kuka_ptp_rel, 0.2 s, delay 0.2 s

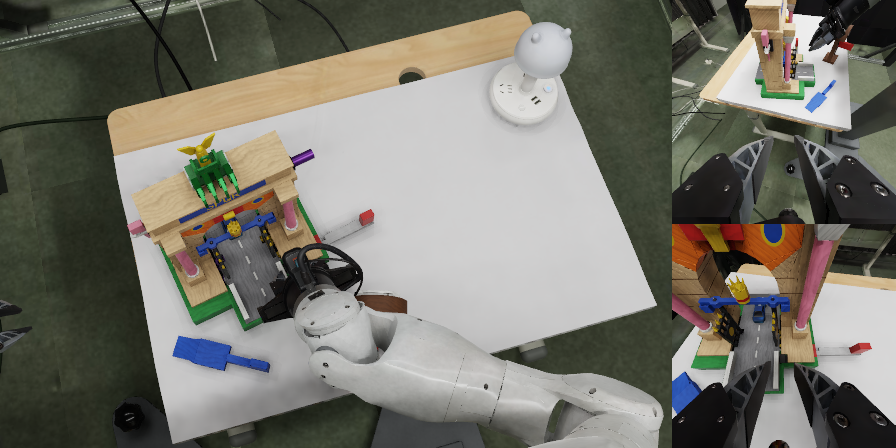R joints -80 -59 35 -105 64 31 -53, 381 -54 124, 61 13 -79, 20 -98 -1, 28. L joints 53 -17 -33 -78 -30 -2 -62, 390 328 222, 15 -60 -78, -97 -24 0, 26. Camera 83 -37 1230, 31 -8 -95, -26 -96 0

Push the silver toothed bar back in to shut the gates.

R: PTP_REL {A1 -0.09, A2 2.91, A3 4.41, A4 -0.81, A5 2.90, A6 3.69, A7 2.25}
R: GRIP(46.1)
L: GRIP(26.8)
